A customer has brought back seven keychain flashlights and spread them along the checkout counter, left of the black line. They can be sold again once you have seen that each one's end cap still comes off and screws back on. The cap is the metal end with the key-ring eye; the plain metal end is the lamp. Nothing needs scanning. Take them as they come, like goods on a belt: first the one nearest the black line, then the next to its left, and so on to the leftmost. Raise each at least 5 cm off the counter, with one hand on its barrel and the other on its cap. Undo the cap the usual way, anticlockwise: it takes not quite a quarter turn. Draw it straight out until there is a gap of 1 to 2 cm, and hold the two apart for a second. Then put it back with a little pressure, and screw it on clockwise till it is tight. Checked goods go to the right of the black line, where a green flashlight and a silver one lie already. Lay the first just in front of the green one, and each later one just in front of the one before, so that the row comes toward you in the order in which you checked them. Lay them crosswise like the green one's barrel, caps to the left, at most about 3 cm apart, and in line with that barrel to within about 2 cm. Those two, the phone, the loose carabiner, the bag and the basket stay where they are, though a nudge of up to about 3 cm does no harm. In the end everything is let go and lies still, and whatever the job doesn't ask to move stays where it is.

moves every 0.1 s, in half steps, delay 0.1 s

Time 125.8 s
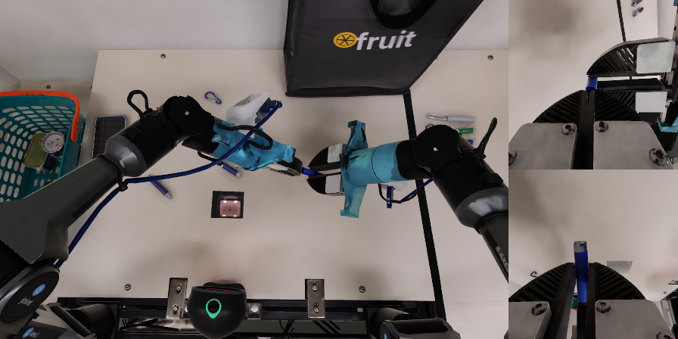C573 R526650295449585514486508401013 L519642293575566491561426471001

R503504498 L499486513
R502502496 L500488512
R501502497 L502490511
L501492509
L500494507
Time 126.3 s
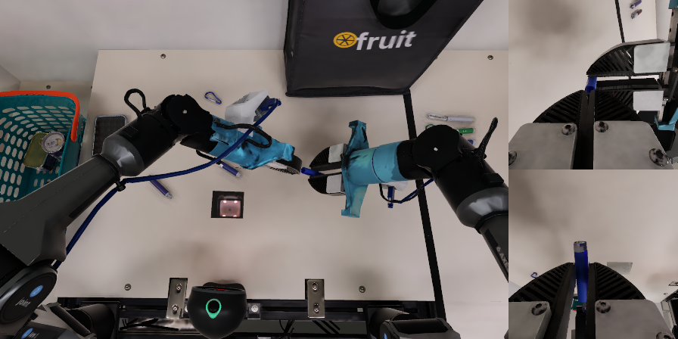C573 R527650295449585514486508401013 L519641293575565492561426471001

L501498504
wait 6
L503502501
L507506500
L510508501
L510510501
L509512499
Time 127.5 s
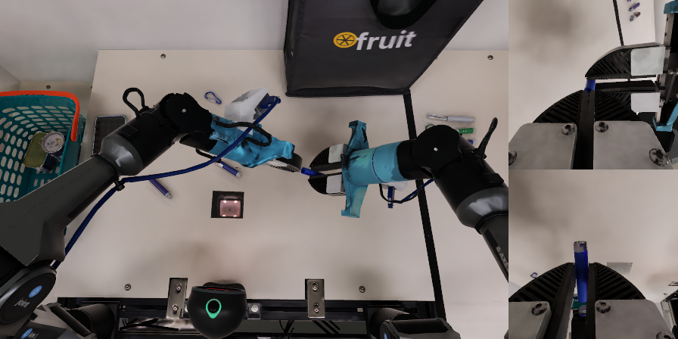C573 R527650295449585514486508401013 L519640295576565493561426471001

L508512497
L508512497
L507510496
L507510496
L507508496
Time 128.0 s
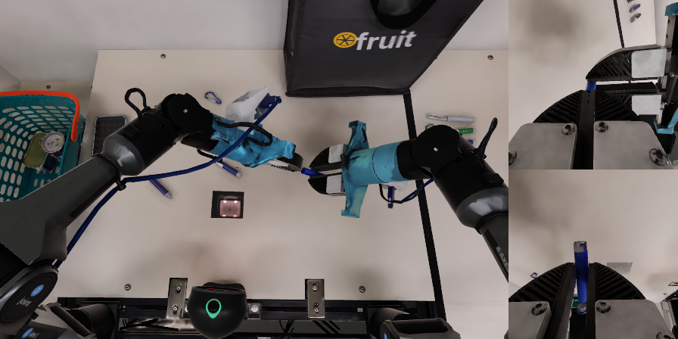C573 R527650295449585514486508401013 L520641294576565493561426471001

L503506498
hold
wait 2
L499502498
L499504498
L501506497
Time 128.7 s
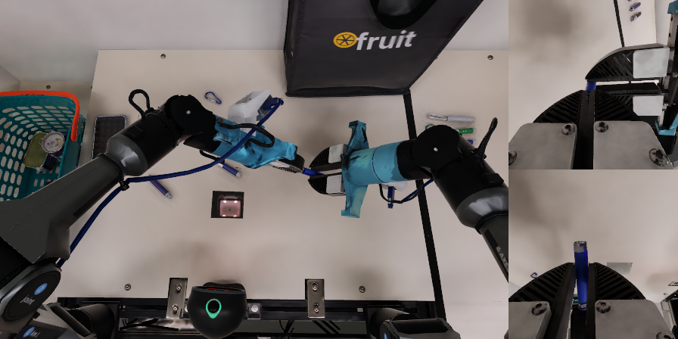C573 R527650295449585514486508401013 L520642294576565493561426471001

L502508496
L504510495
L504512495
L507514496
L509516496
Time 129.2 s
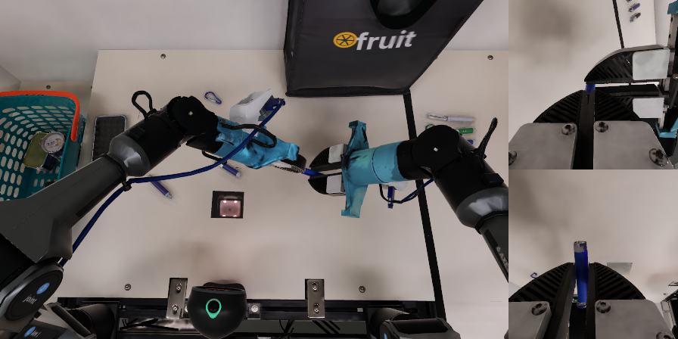C573 R527650295450585514486508401013 L521642294576565493560426470001

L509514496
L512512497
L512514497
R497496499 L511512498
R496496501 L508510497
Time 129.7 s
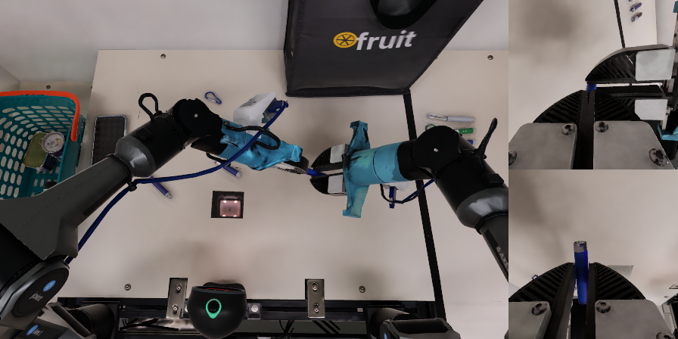C573 R528651295451586515485509401013 L523644294576565493560426471001

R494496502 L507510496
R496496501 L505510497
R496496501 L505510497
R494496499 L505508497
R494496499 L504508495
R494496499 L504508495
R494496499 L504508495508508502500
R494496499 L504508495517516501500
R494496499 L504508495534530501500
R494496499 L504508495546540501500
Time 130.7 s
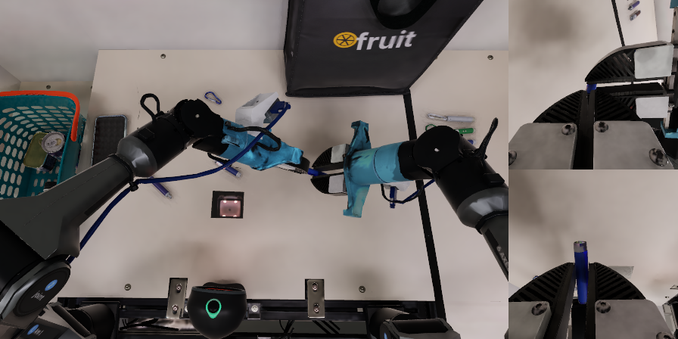C573 R529651296451586515485509402013 L523644294576565493558428463001

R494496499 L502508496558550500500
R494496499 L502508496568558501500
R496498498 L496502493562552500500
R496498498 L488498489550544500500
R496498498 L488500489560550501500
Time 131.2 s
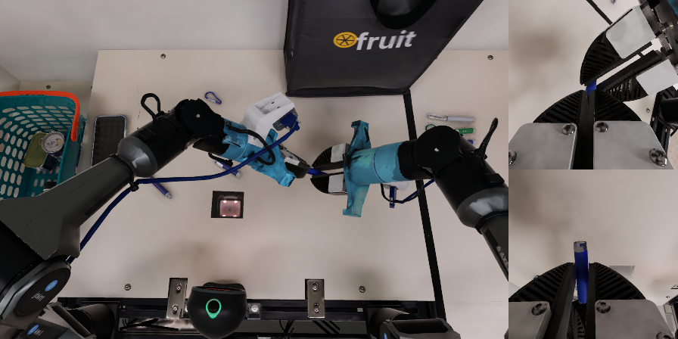C573 R528651296451586515485509402013 L523644294575566494537450422001

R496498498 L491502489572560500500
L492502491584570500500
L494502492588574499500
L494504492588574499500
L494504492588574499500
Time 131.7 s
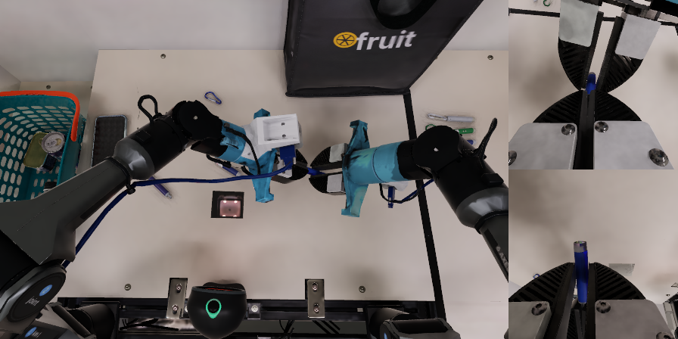C573 R528650296450585515485509402013 L522644293574567496495499400001

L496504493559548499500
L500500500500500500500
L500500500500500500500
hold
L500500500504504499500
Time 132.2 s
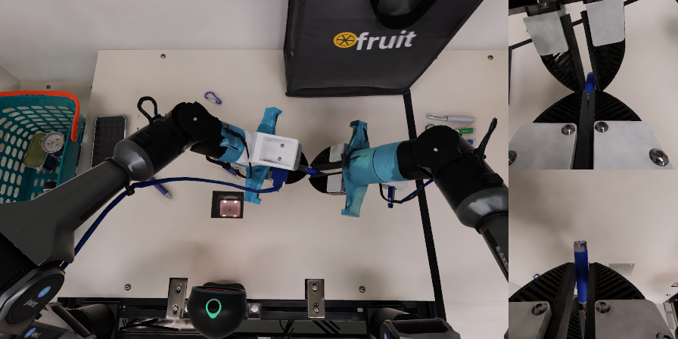C573 R528650296450585515484508402012 L522644293575567496475523406001

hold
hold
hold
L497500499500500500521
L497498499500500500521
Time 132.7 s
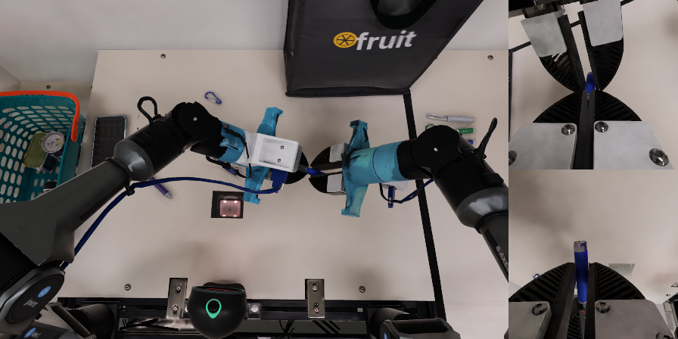C573 R528650296450585515485508402012 L522644293575566497473525407004

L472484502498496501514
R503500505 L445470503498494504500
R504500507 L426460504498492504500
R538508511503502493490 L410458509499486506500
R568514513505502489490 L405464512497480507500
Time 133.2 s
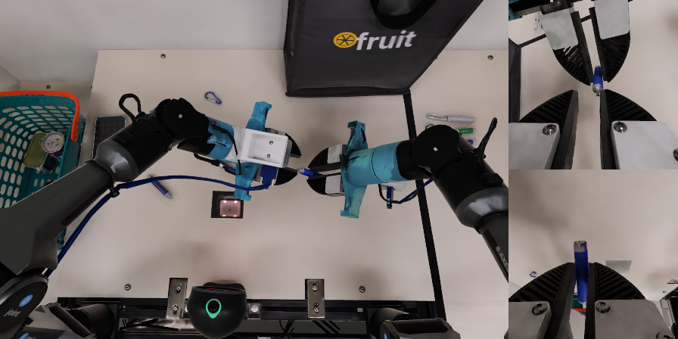C573 R527650295449585514486508401012 L516640295574567501477526406020

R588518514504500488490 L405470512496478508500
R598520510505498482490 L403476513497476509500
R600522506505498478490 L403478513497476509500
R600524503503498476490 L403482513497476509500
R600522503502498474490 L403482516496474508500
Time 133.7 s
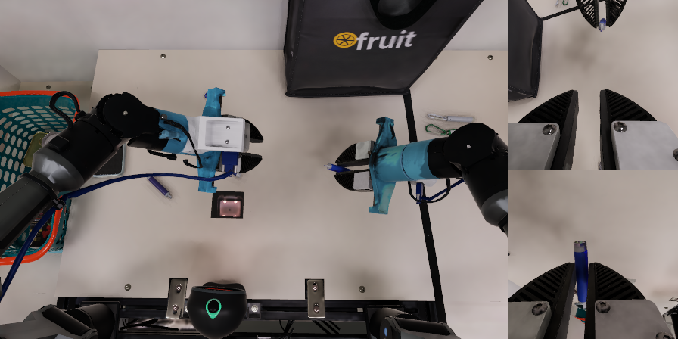C573 R542651298456588518487514402012 L499634300570570513491526404020

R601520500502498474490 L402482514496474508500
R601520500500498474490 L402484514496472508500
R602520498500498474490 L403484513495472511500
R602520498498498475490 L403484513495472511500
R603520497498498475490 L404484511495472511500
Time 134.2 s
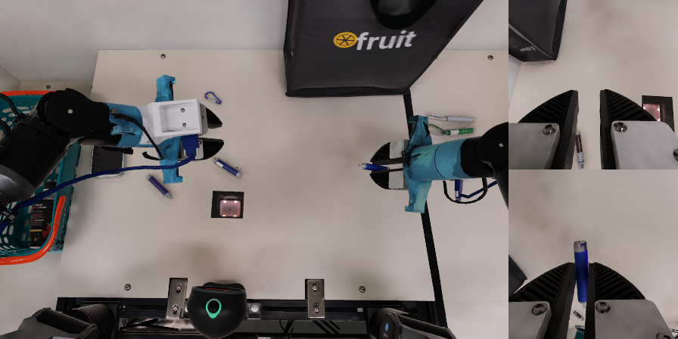C573 R561652299470593521490519402012 L481631306563574525508526404020

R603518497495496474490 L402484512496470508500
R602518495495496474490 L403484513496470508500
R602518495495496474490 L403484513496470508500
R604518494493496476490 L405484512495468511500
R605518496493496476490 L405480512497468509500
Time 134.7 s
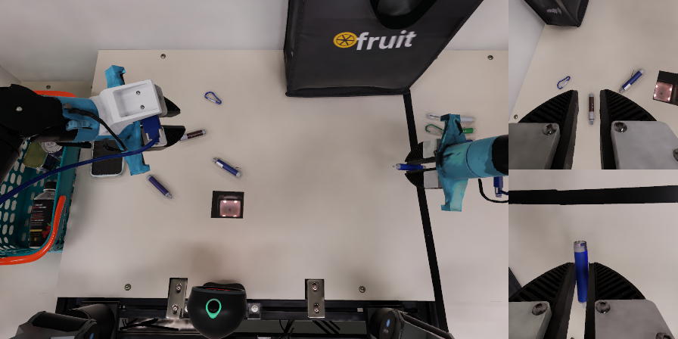C573 R579653300483596521496520402012 L463629311552578536526525407020

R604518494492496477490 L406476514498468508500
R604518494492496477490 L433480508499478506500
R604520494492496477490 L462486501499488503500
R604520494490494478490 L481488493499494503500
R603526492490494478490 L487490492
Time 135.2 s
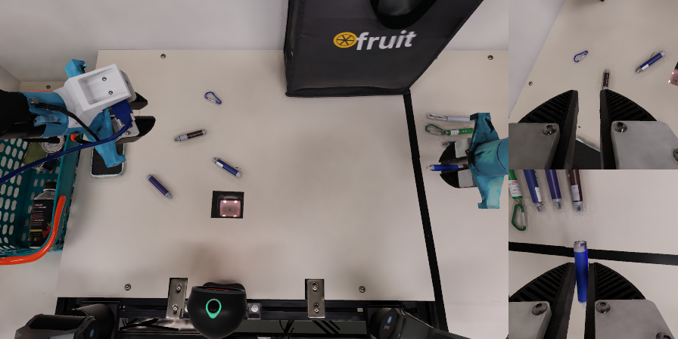C573 R597655300496598517501517402012 L451627314543580542538525411020

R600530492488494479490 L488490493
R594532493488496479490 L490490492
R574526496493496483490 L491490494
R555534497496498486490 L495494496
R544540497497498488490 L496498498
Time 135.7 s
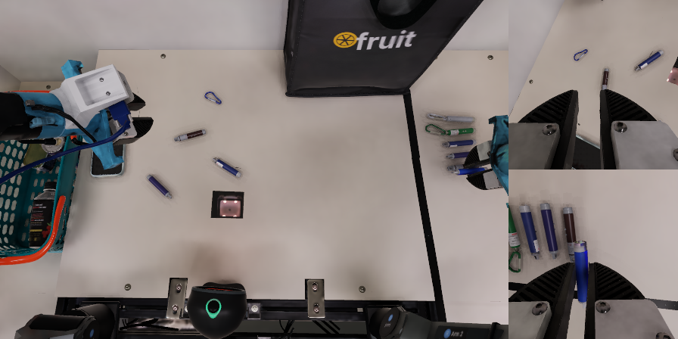C573 R612659300506599511506511401012 L450626313542580542539526411020

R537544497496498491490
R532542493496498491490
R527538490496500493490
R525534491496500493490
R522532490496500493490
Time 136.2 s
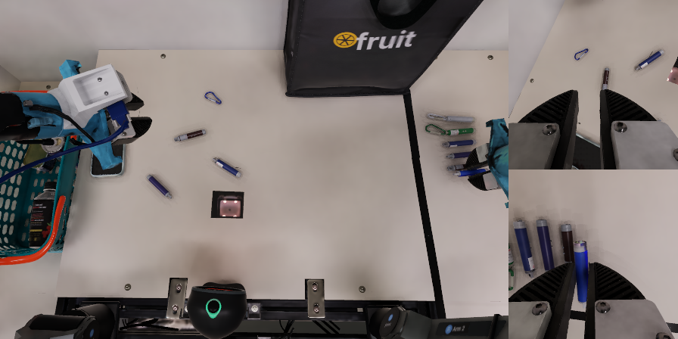C573 R615664300509599511508510401012 L450626313542580542539526412020

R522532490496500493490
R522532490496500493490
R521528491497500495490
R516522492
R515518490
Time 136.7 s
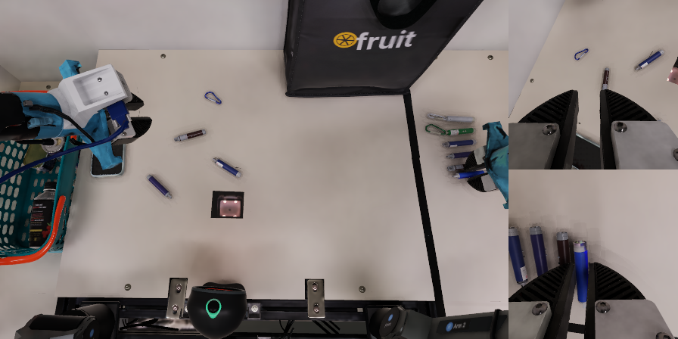C573 R617668300511599510510509401012 L450626313542580542539526412020

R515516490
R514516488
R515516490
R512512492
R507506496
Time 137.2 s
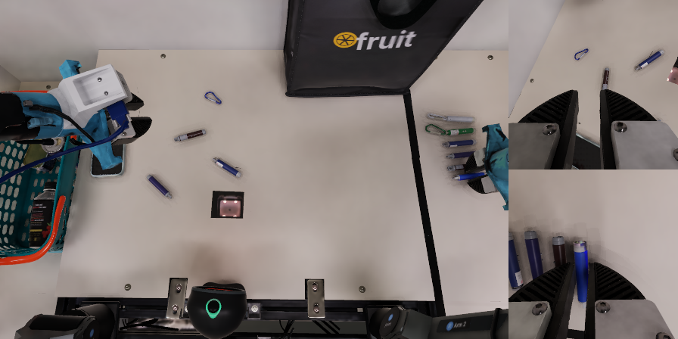C573 R618669300512599509510508401012 L450626313542580542539526412020

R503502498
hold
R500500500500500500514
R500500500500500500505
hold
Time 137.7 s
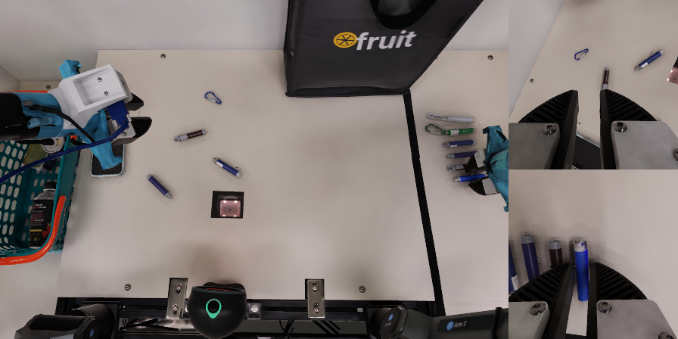C573 R619670299512599509510507401017 L450626313542580542539526412020

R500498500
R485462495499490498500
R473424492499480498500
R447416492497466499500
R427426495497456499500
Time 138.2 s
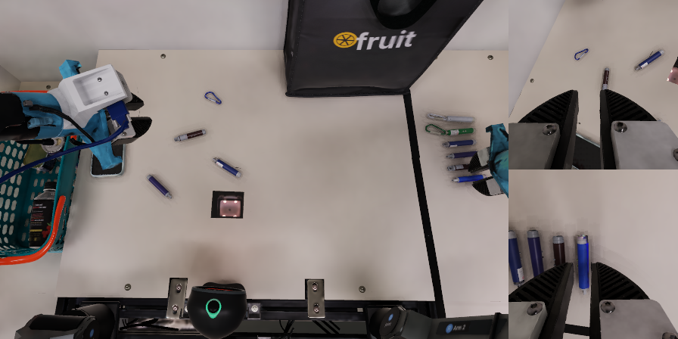C573 R617664298513599509514507401017 L450626313542580542539526412020

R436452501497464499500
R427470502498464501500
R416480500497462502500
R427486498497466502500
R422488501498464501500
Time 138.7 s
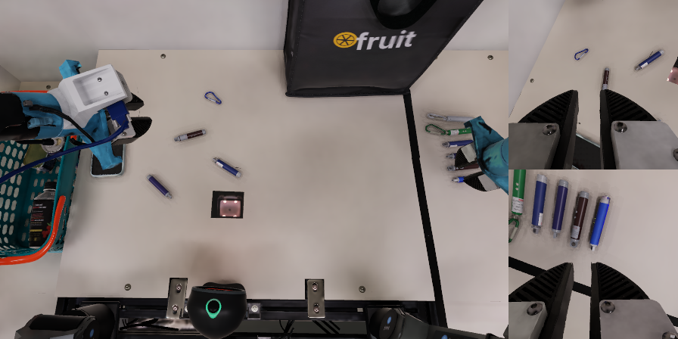C573 R604657299512599511539506408017 L450626313542580542539526412020

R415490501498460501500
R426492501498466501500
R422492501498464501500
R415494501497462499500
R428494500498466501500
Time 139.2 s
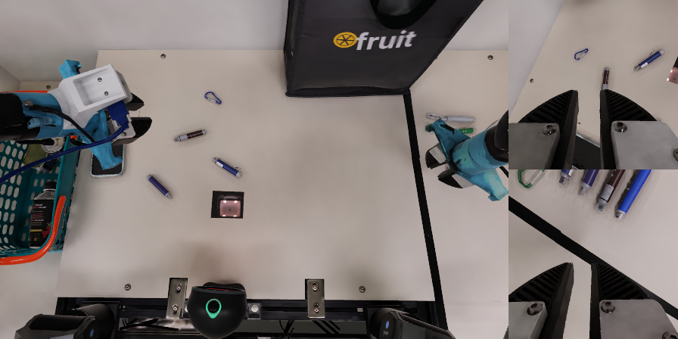C573 R588656300509599512562504421017 L450626313542580542539526412020

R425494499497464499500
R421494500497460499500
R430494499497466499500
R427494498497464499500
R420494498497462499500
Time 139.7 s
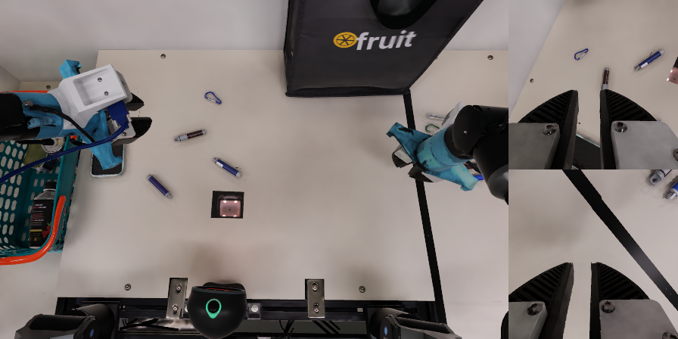C573 R574656301506599512577503436017 L450626313542580542539526412020

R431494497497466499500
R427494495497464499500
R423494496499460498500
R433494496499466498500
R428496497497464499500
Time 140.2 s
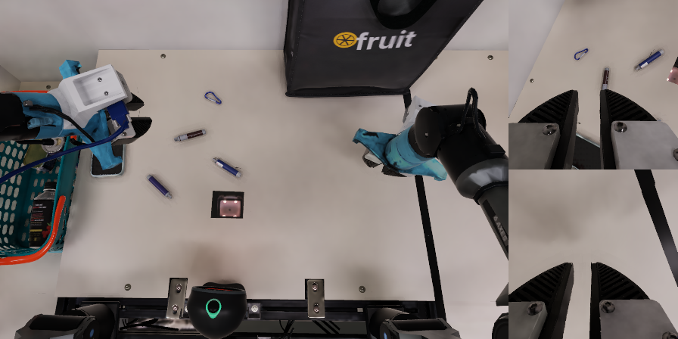C573 R559656301504599513590502457017 L450626313542580542539526412020

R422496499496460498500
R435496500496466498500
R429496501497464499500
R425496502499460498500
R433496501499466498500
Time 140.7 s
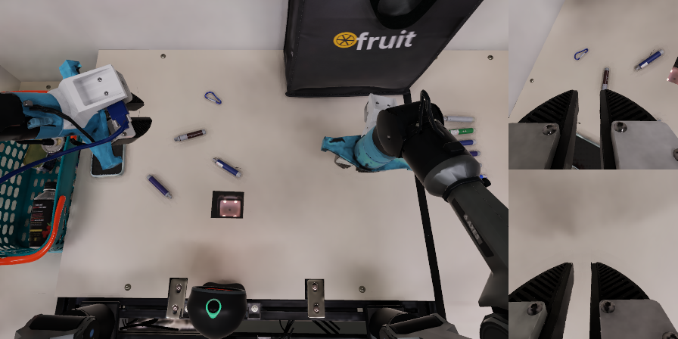C573 R545656301502599513598501479017 L450626313542580542539526412020

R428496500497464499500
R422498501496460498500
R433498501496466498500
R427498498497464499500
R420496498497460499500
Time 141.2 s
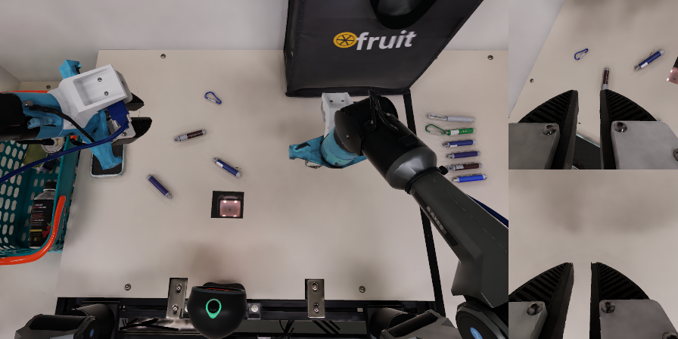C573 R531657302500599513600500504017 L450626313542580542539526412020

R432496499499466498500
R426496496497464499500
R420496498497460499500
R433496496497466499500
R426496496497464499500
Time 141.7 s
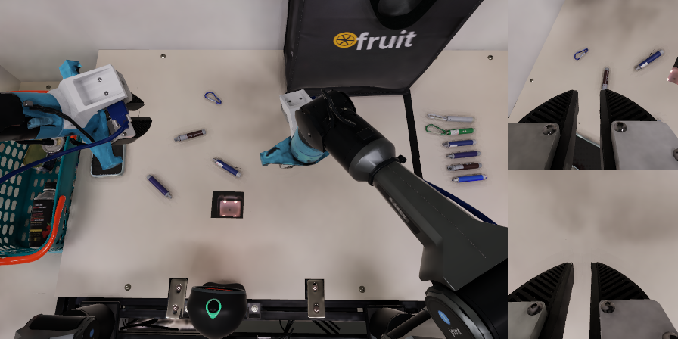C573 R517657303498599512596499528017 L450626313542580542539526412020

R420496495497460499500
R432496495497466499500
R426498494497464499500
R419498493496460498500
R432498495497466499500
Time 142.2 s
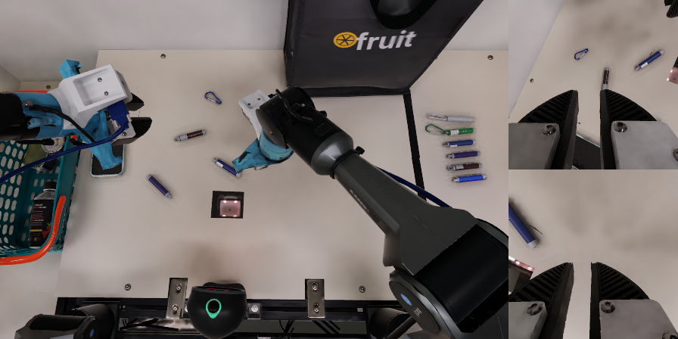C573 R503658303496599512587498550017 L450626313542580542539526412020

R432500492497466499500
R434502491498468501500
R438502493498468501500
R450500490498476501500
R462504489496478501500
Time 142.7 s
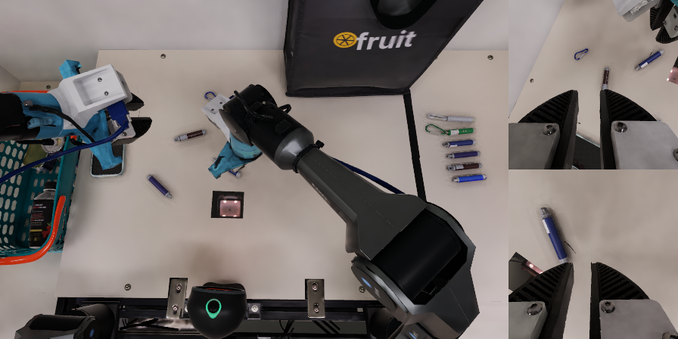C573 R491660304494599511574497567017 L450626313542580542539526412020

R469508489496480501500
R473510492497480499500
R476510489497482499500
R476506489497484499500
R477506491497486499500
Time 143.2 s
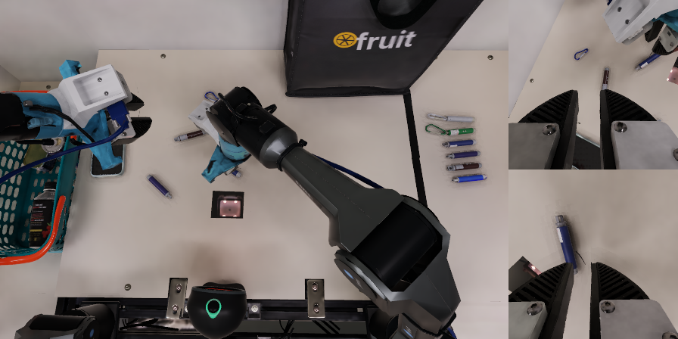C573 R486663303494599509566497575017 L450626313542580542539526412020

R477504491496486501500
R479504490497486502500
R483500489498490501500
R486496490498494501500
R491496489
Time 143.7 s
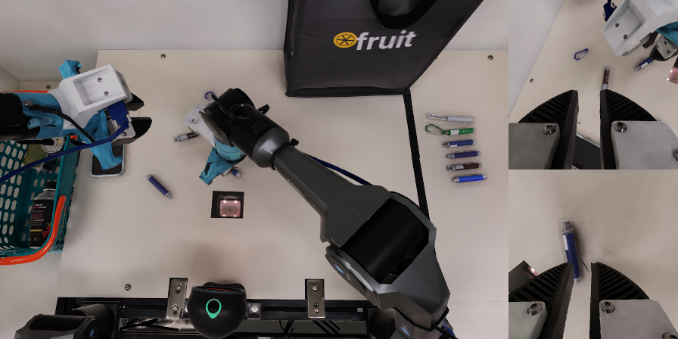C573 R484665303494600508561498579017 L450626313542580542539526412020

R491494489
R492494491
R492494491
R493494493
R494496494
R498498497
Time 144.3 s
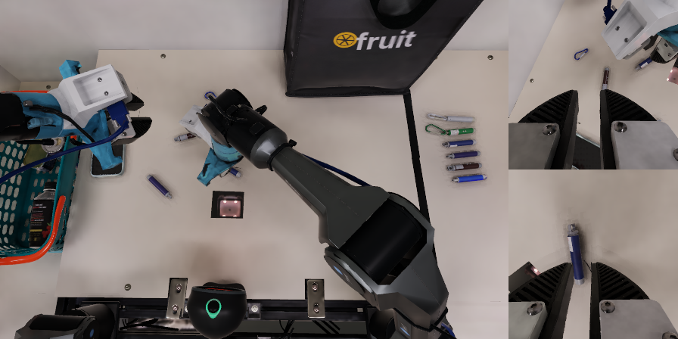C573 R483665303493599508560498580017 L450626313542580542539526412020

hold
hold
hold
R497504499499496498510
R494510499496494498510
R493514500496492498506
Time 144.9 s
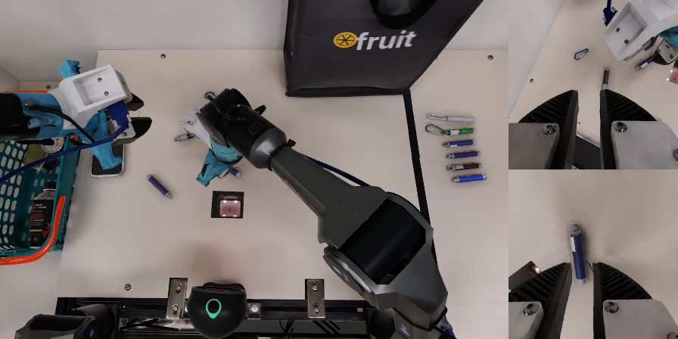C573 R483665302493600507559498581023 L450626313542580542539526412020

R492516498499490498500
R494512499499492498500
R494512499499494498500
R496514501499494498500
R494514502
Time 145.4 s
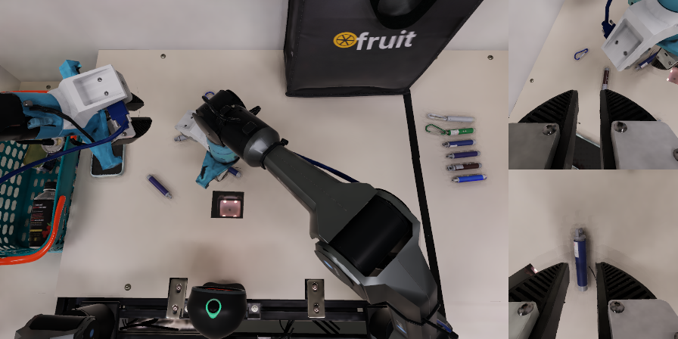C573 R481668302495600505555499584026 L450626313542580542539526412020

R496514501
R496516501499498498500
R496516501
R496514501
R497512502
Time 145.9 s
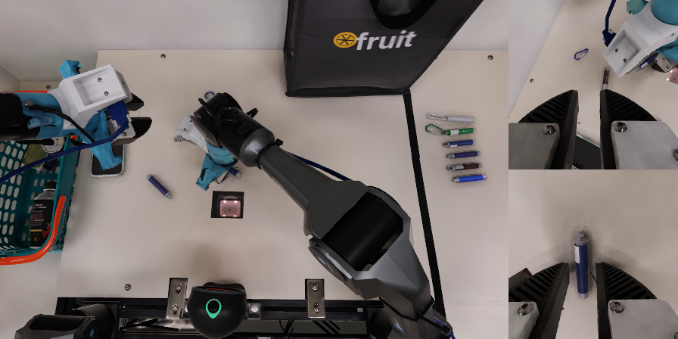C573 R481671301496600503553500585026 L450626313542580542539526412020

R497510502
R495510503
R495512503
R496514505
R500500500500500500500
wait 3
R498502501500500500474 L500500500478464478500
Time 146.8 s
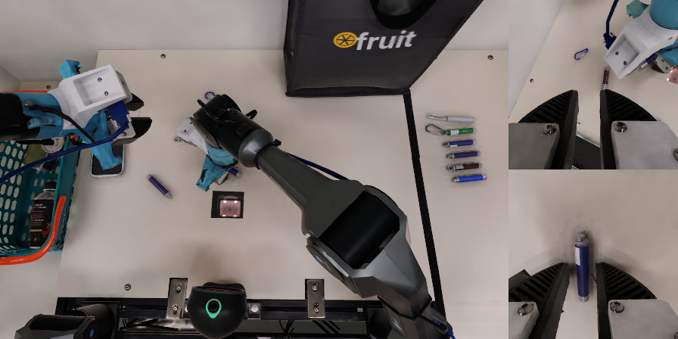C573 R481672301497600502553500585026 L450626313542580542539526412020

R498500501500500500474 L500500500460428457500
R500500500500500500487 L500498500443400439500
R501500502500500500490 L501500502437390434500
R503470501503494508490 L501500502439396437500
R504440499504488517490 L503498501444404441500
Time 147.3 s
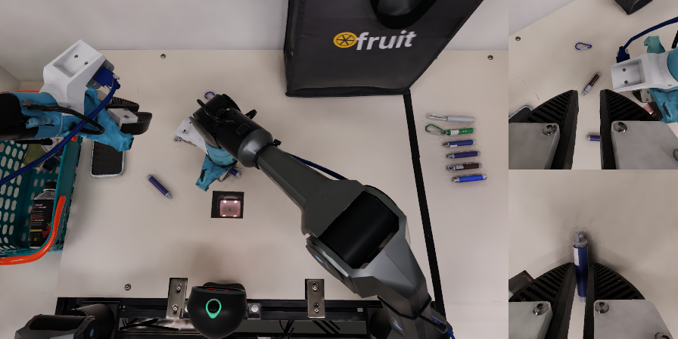C573 R481672301496600502553500585011 L450625313543580541582485444020

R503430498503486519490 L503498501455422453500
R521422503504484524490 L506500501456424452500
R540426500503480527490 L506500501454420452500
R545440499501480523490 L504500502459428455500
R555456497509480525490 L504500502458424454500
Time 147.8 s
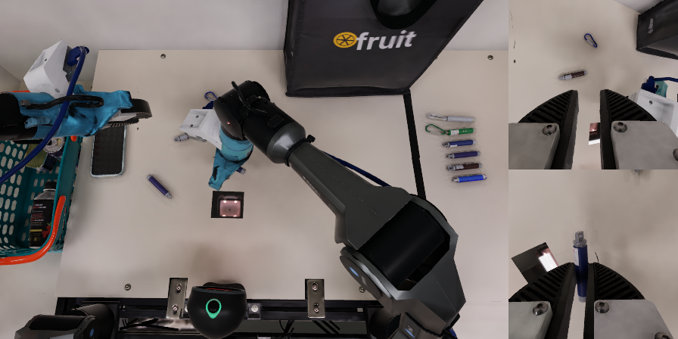C573 R485659299483599500542507591012 L450625314545579541585447509020

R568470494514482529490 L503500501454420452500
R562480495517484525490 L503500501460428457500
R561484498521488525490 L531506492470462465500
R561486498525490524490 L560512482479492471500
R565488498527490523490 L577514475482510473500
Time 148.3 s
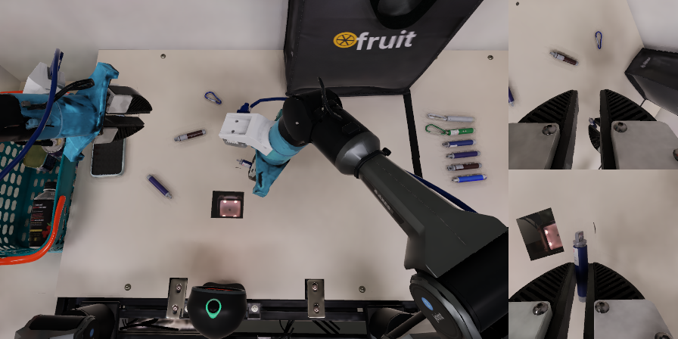C573 R498655296467594503529507596012 L451625314547578541554437556020

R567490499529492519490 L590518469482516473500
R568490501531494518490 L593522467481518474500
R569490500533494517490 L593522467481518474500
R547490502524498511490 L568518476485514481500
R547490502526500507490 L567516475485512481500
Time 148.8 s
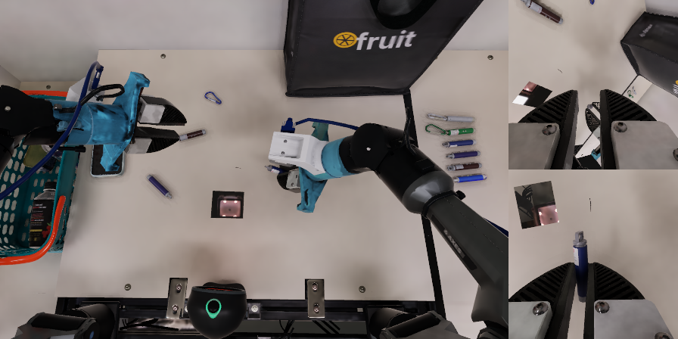C573 R512655294454587516522494597012 L467628308563572529547435560020

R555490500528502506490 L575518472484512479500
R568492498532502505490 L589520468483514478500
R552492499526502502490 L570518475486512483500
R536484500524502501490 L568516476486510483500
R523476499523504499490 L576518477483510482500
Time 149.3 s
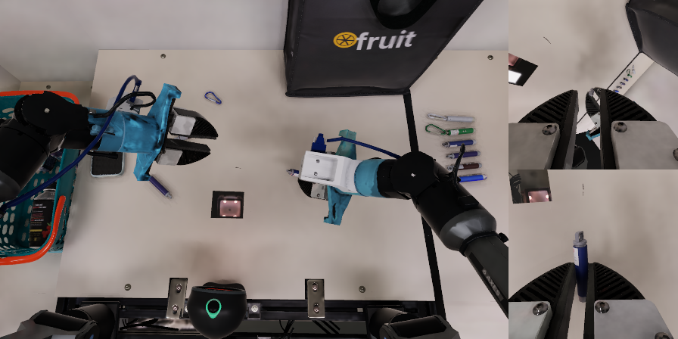C573 R522654292450582529521479595012 L481631303574565517543435563020

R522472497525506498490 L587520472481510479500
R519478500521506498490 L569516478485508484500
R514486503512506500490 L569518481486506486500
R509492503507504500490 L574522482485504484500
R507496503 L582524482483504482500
